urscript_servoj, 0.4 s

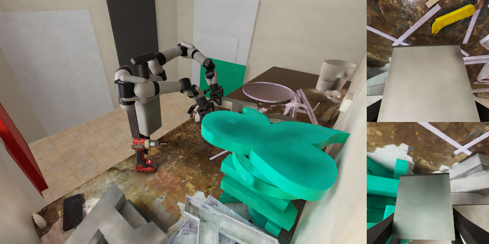R joints -91 40 -73 -112 -41 -25 -61, 451 29 260, 57 10 -82, -19 98 0, 48. L joints -99 75 -84 -113 -36 -36 -55, 406 245 251, 43 13 -89, -23 97 3, 49. Camera 793 -752 804, -47 68 -56, 83 56 0
servoj([-1.5921, 0.6959, -1.2667, -1.9594, -0.7221, -0.4306, -1.0631]) # right
rq_move(118) # right
servoj([-1.7295, 1.3050, -1.4702, -1.9767, -0.6361, -0.6320, -0.9513]) # left
rq_move(115) # left

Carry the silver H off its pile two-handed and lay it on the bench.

servoj([-1.5697, 0.8814, -1.3394, -2.2071, -0.8099, -0.3283, -1.0423]) # right
rq_move(239) # right
servoj([-1.7923, 1.4163, -1.5944, -2.2151, -0.6664, -0.4704, -0.9884]) # left
rq_move(236) # left
